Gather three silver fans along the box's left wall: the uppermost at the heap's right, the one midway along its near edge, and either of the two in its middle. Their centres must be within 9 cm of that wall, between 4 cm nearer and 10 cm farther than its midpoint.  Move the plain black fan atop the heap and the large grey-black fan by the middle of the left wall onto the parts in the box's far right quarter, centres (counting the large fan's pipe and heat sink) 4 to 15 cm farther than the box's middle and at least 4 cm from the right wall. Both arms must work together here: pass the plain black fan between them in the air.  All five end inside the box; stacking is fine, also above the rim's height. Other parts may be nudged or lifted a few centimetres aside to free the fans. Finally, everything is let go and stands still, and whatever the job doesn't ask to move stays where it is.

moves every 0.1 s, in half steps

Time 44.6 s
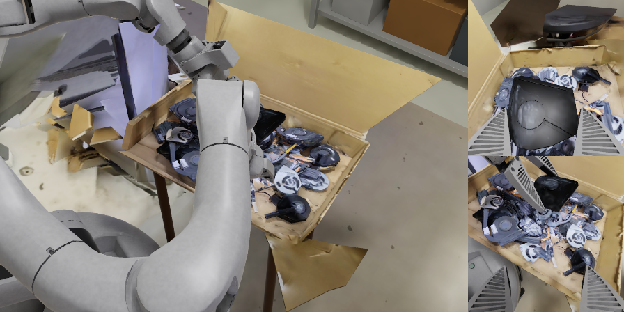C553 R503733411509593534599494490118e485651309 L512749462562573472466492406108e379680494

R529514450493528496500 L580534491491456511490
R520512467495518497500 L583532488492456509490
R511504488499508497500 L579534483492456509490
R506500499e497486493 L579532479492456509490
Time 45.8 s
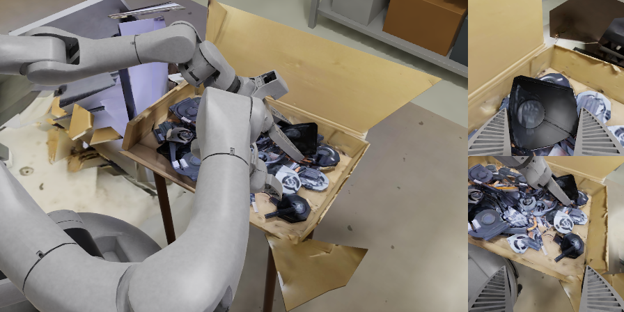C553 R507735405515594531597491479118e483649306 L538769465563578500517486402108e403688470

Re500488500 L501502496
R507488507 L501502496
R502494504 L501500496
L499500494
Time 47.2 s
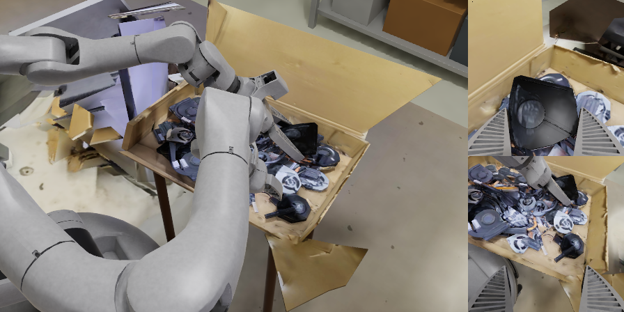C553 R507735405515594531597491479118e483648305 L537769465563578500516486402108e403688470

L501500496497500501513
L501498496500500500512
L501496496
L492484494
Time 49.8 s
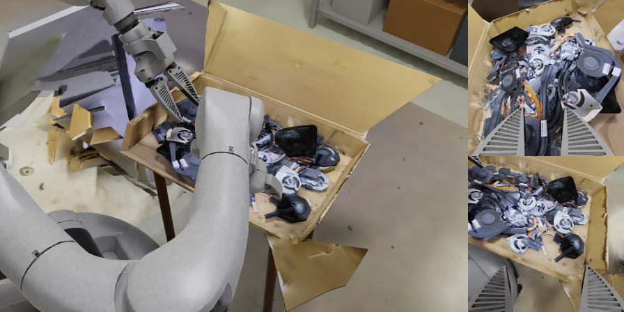C553 R507735405515594531597491479118e483648306 L471760482552577462440501420056e348664504

L522534486500502500486
L528538480498500499483
L529532481498500499490
L521526483498500499495
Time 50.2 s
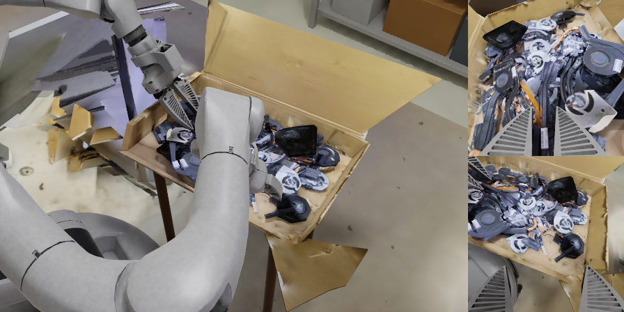C553 R507735405515594531597491479118e483648306 L475767479551577462440501420033e352668503

L519518486
L510512492
L506508494
L504504498
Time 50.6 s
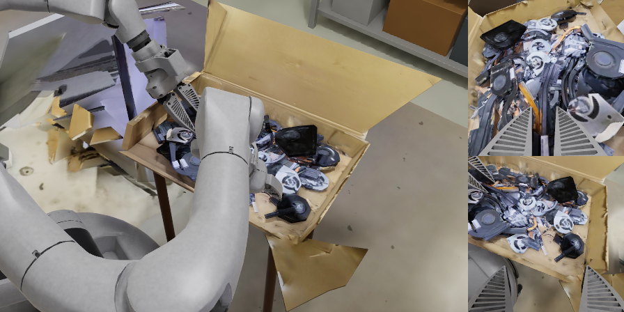C553 R507735405515594531597491479118e483648306 L477769477552576462440501420033e354671503

hold
L500500500500500500467
L500500500500500500467
L500500500500500500486
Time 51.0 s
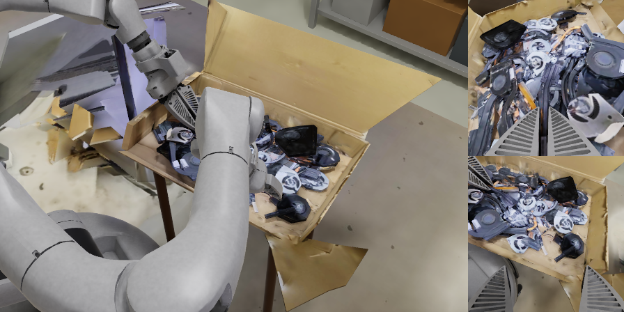C553 R507735405515594531597491479118e483648306 L477769477552576462440501420010e355671503

L500500500500500500491
L500500500500500500491
L500500500500500500491
L505494503
L507490507
L514484514
L518482519
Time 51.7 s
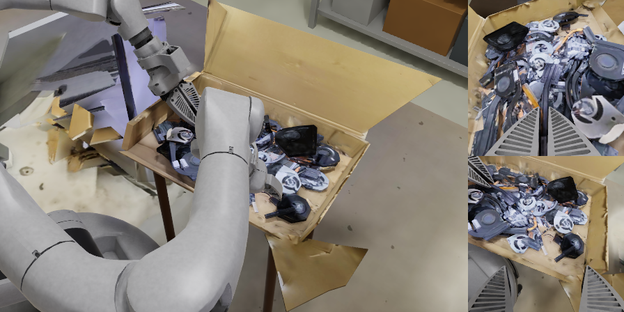C553 R507735405515594531597491479118e483648306 L479767479552576462440501420010e356670503

L522460517
L523444513
L520444509
L515454503
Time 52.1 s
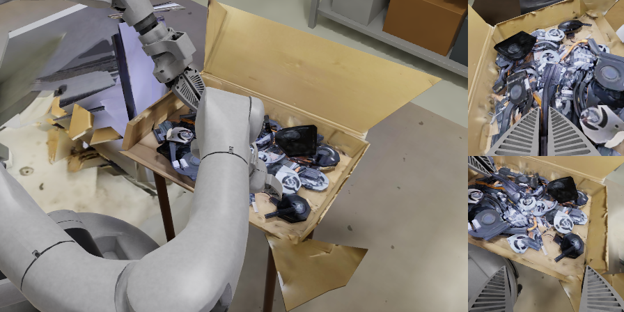C553 R507735405515594531597491479118e483648306 L482760482552577462440501420010e358667504

L508474498
L504486498
L501494496
L501496496
L501496496
L499496497
L499496497
L501496498
L502496497
L501496496
L501496496
L499496497
L501496498
L501496498
L512494493
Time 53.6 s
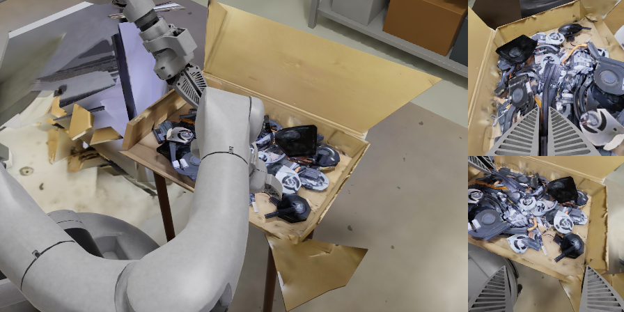C553 R507735405515594531597491479118e483648306 L484757482552577462440501420010e359667504

L525494488497496501491
L557492476496492502491
L583490466496490502491
L607484456494488501491
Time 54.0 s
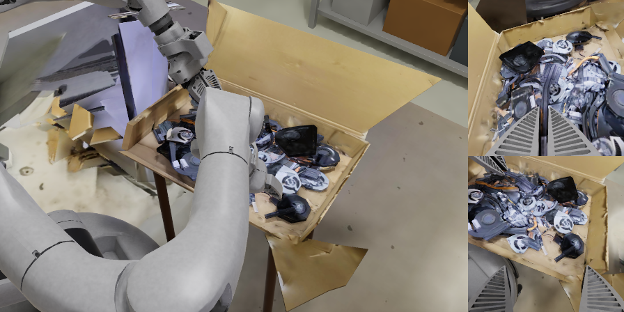C553 R507735405515594531597491479118e483648306 L495757478553577464445499416010e369669502

L616484453494488501491
L621484449493488503491
L622482447493486503491
L624480448494486501491e613500439
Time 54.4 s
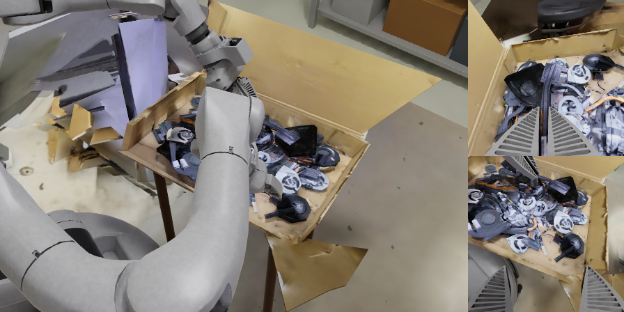C553 R507735405515594531597491479118e483648306 L518755470555577467454495411010e390670494

L621482446496488502491e614488427
L595496448494490501491
L575506456494492501491
L543526479
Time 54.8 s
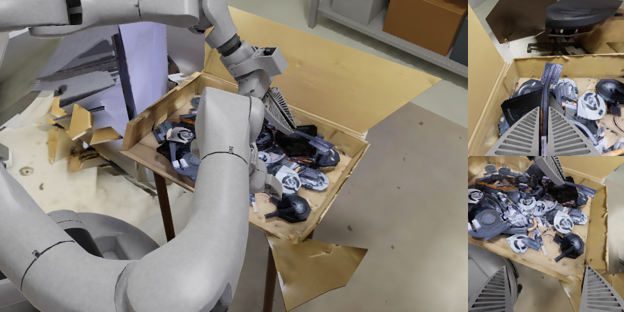C553 R507735405515594531597491479118e483648306 L535757463556577469461492408010e406668483

L519536486
L504534493
L501526496
L501514496
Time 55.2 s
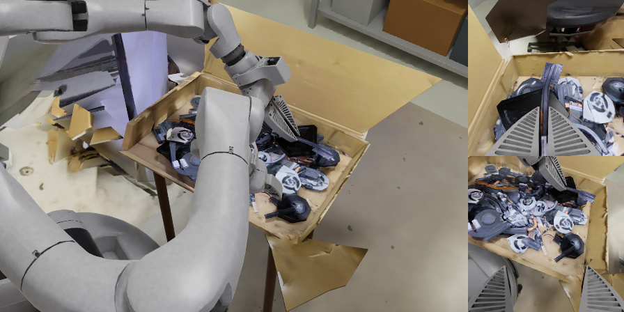C553 R507735405515594531597491479118e483648306 L537762463557576469461492408010e409668479

L499506494
L499500494
hold
hold
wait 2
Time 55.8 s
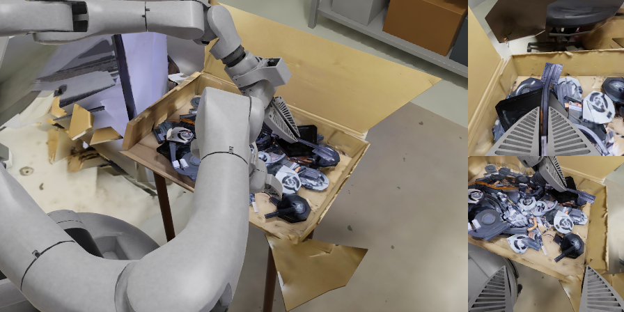C553 R507735405515594531597491479118e483648306 L537762462557576469461492408010e410668479

L498500499500500500525
L498500499500500500525
L499500502500500500521
L498500503
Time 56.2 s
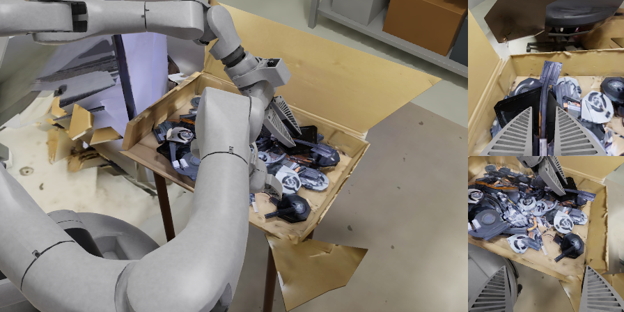C553 R507735405515594531597491479118e483648306 L536762462557576469460492409033e409668479

L492482509
L485464512
L473452511504506501500
L466450508508514503500
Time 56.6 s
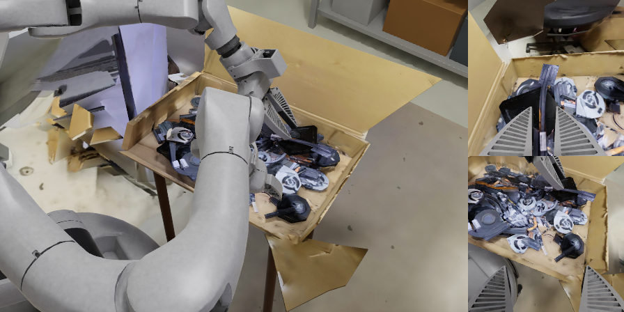C553 R507735405515594531597491479118e483648306 L532756463555577468457493410033e405667484

L453464505517528504500
L450476510525536505500
L450486510527540503500
L453490509527542503500
